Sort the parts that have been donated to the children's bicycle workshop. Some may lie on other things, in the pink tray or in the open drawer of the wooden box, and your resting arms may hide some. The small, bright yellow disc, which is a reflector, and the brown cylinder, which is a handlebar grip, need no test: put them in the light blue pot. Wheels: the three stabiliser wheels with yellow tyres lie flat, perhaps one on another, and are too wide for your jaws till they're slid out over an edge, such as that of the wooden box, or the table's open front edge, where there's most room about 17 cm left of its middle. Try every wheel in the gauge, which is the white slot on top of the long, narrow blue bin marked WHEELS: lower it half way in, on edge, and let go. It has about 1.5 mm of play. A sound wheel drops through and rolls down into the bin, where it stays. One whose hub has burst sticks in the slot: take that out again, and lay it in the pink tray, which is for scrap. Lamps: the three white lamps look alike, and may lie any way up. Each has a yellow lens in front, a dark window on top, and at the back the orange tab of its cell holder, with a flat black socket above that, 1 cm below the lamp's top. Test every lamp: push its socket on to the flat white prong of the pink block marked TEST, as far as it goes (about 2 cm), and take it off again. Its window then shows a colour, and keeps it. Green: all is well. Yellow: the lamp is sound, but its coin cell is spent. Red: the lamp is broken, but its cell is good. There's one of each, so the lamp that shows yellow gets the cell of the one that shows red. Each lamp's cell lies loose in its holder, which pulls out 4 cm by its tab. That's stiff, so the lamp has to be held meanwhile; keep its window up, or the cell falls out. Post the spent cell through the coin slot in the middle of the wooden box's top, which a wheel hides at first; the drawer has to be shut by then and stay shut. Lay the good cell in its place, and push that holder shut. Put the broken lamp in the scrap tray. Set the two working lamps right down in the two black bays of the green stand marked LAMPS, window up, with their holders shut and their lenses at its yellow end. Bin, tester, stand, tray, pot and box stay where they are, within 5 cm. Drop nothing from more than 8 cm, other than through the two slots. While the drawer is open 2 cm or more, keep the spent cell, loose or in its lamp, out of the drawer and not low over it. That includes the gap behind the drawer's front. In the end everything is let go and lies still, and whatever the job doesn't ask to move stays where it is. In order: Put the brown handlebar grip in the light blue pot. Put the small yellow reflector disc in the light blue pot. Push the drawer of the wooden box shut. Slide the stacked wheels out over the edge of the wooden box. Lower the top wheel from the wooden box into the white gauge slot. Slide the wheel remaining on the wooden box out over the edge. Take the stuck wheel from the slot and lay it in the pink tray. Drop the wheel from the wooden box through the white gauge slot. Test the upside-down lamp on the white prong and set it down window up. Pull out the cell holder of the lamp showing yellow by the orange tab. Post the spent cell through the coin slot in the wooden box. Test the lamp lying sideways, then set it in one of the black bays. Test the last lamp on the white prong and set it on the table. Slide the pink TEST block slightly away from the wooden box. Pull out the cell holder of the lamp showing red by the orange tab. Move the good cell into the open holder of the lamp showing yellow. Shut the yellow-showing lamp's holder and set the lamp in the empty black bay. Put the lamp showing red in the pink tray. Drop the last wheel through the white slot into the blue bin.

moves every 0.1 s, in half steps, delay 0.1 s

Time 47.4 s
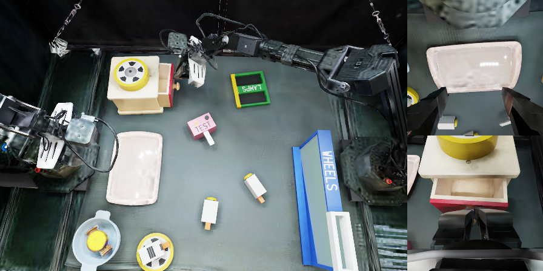C569 R473673370429570498502499400000 L425654305529596500511497599060

R477518488 L502482555498488496500
R480518490 L503480553498490496500
R482516491 L504476559
R482518491 L502474577498492496500
